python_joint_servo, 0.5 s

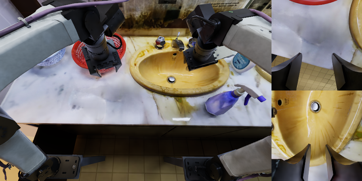R joints 15 102 90 -62 23 92, 392 -238 148, 35 -31 -88, -93 -21 -30, 29. L joints -34 111 109 -74 -16 -54, 341 102 167, 33 11 -94, 37 -93 3, 61. Camera 51 -16 558, 46 1 -89, 1 -100 0
right.servo_j([0.264, 1.777, 1.570, -1.078, 0.400, 1.614])
right.gripper.move(0.029)
left.servo_j([-0.595, 1.944, 1.899, -1.300, -0.280, -0.944])
left.gripper.move(0.061)

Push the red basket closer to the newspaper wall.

right.gripper.move(0.030)
left.servo_j([-0.602, 1.956, 1.900, -1.309, -0.319, -0.955])
